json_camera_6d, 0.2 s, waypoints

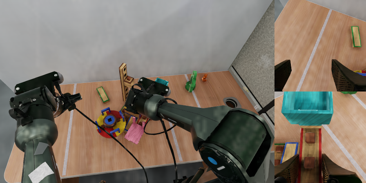R 57 61 649, 25 15 96, 88 37 -29, 31. L -264 55 527, -26 14 96, 87 -39 29, 63. Camera 657, 0 -60 -80
{"right": {"position": [0.057, 0.061, 0.649], "rotation": [0.393, -0.919, 0.037, 0.885, 0.367, -0.287], "gripper": 0.031}, "left": {"position": [-0.264, 0.055, 0.527], "rotation": [-0.416, -0.909, 0.015, 0.871, -0.394, 0.294], "gripper": 0.063}}

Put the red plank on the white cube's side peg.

{"right": {"position": [0.054, 0.058, 0.646], "rotation": [0.389, -0.921, 0.028, 0.888, 0.367, -0.279], "gripper": 0.000}, "left": {"position": [-0.264, 0.055, 0.528], "rotation": [-0.414, -0.910, 0.017, 0.873, -0.391, 0.290], "gripper": 0.061}}
